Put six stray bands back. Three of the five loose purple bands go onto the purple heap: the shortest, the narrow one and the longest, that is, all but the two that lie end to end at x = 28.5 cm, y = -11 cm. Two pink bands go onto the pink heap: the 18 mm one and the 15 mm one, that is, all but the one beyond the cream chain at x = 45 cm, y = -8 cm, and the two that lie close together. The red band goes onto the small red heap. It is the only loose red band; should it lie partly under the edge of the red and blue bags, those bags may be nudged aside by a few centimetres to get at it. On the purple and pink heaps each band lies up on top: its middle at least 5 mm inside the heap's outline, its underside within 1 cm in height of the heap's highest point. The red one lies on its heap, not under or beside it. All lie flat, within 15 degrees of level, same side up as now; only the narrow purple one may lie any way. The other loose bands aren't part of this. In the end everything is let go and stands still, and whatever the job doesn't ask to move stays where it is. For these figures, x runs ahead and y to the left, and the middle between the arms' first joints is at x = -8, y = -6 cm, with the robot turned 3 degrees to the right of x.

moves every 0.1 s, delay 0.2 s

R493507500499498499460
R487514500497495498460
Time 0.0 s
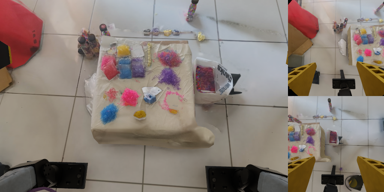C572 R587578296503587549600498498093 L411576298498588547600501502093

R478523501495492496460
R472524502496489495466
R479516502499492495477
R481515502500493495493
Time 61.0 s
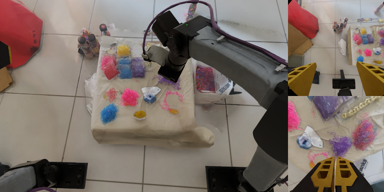C572 R523635316495599513552492585001 L411576298498588547600501502093

R512520499491516496500
R511517500493514497500
R510515497493510497500
R508516493493506496500
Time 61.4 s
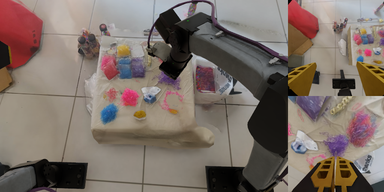C572 R524639317498600509563494577001 L411576298498588547600501502093

R506517492492503496500
R507519491492502496500
R507518491492502496500
R507515490493502496500
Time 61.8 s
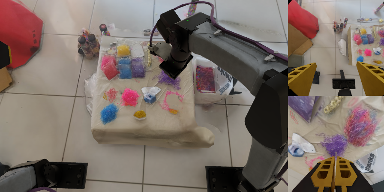C572 R525641317499600507566495575001 L411576298498588547600501502093

R506512491493501496500
R506511491494501497500
R506510491494501497500
R507510491494501497500
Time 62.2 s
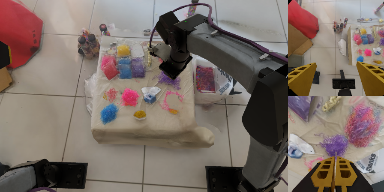C572 R525642317499600506567496574001 L411576298498588547600501502093

R507510491494501497500
R506510491494501497500
R505507493495501497500
R503503495497501498500
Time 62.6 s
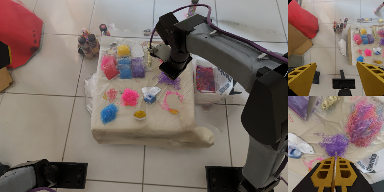C572 R526644316501600504567497574001 L411576298498588547600501502093

R501500498
R500498500
R499498501
R499498501
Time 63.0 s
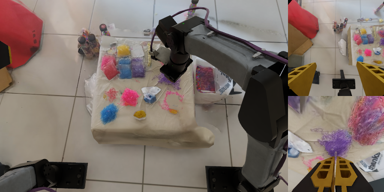C572 R526645315503600500567498574001 L411576298498588547600501502093

R499498502
R499498501
hold
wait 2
R500499500500500500517
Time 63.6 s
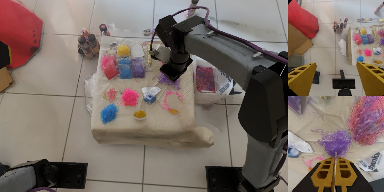C572 R526645315503600501568498574001 L411576298498588547600501502093

R500499500500499500517
R499490502503499502511
R498481503505500503500
R494473495505505504500
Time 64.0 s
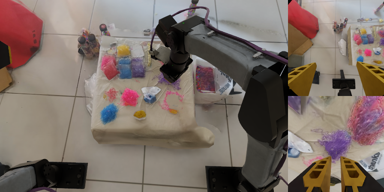C572 R526645315503600501568498574017 L411576298498588547600501502093

R489466487506511504500
R484466475505517505500
R478473462504520505500
R480484463502518504500
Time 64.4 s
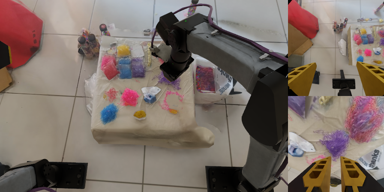C572 R525639314500600505574496567017 L411576298498588547600501502093

R479492464502520505500
R478496467503522506500
R480496472504520507500
R477500478506519508500
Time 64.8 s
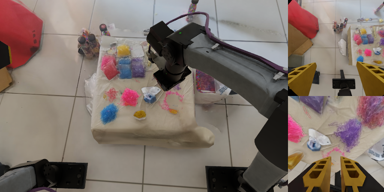C572 R519637300502600502585497553017 L411576298498588547600501502093

R478503485507518509500
R480507487506517508500
R481506490506515508500
R485505496505510507500
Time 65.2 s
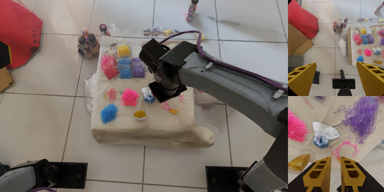C572 R515640291501600503593498538017 L411576298498588547600501502093

R488503500504506505500
R490502503504503504500
R492503502503501504500
R493506501502500503500
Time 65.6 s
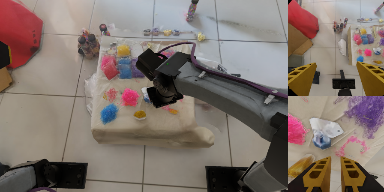C572 R513643289501600504596498529017 L411576298498588547600501502093

R494509499501499502500
R495511498500499501500
R496513498
R496513497
R496512498
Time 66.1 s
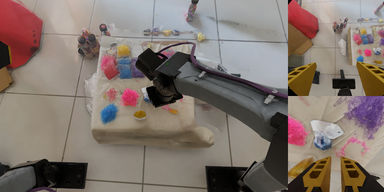C572 R512643290501600504596498529017 L411576298498588547600501502093

R496510498
R495510498
R496510498
R496510498
R496508498
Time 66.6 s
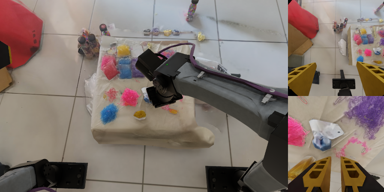C572 R512644290500600504596499529017 L411576298498588547600501502093

R496504499
R496501500
R498500499
hold
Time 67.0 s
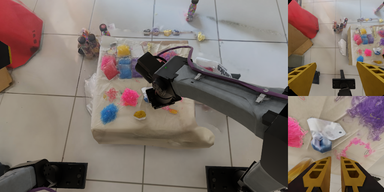C572 R512646289500600504596499529017 L411576298498588547600501502093

hold
hold
hold
R501505497498500498500
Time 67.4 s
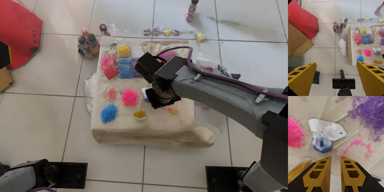C572 R512647289500600504596499530017 L411576298498588547600501502093

R502510495497500497500
R503515495496500496500
R503516496496500496500
R503513497497500497500
R503509498498500497500
R502506499
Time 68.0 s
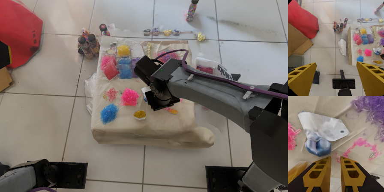C572 R512651288503600501595497530017 L411576298498588547600501502093

R502507499
R502507498
R502507498
R502507498
R502507498
R502507498
R502507498
R502507498498500498483
R502507498498500498483
R503503499499501498500
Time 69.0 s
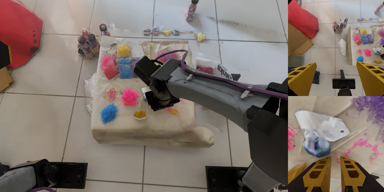C572 R512651288503600501595497530004 L411576298498588547600501502093

R502499500500501499500
R501494501501501500500
R500490502502500501500
R499485503503500502498
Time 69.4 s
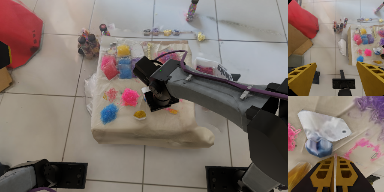C572 R512651288503600501595497530003 L411576298498588547600501502093

R499481504504500503498
R498475505505500505498
R497470506507500506498
R497460506506500505498
R498453505505500504498
R495454504503499502498
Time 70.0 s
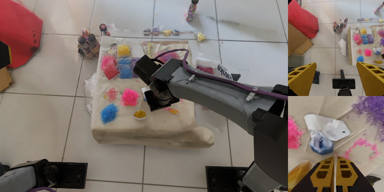C572 R511647288500600504595499530003 L411576298498588547600501502093

R492453503
R488454501501498500498
R487455499500497499498
R486461498499497498498
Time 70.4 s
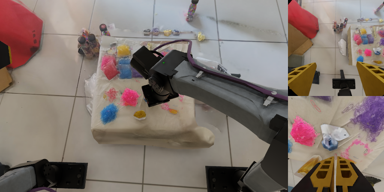C572 R507638291497600506595501531003 L411576298498588547600501502093

R487472497497498496498
R486485495496498494498
R485491495495498494498
R482494496496498494498
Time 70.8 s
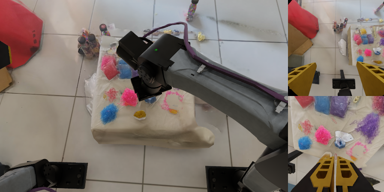C572 R498627292494599508594503534003 L411576298498588547600501502093

R481496498497498495498
R478506499497498495498
R477516499497497495498
R485514499497498495498
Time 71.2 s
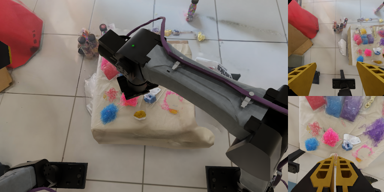C572 R489628293496600506593501538003 L411576298498588547600501502093

R491517499497498495498
R495515499498499496498
R494514501499499497498
R493514501
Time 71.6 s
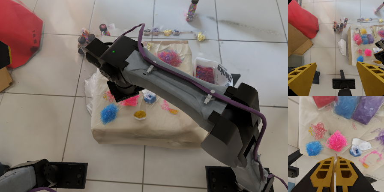C572 R483635293499600504592499540003 L411576298498588547600501502093

R492511502500498499498
R492508503
R493503505
R494502506
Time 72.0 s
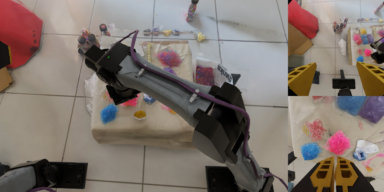C572 R483641291503600501591497542003 L411576298498588547600501502093

R495502505501499501498
R496505504
R497507503500499499498
R498507503
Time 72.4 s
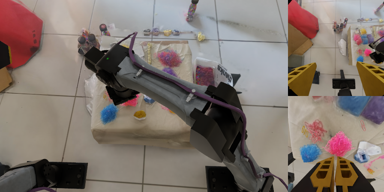C572 R482642292503600501591497542003 L411576298498588547600501502093

R498505503
R497501503
R497499503
R498500503
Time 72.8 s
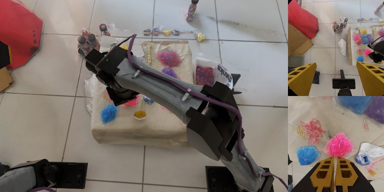C572 R482644292504600500591497542003 L411576298498588547600501502093

R498499503
R498499503
R498500503
R498499503
R499498502
R499498502
R500498501
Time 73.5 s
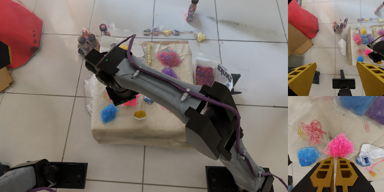C572 R481645292503600501591497542003 L411576298498588547600501502093

hold
hold
hold
R501500500500500499520
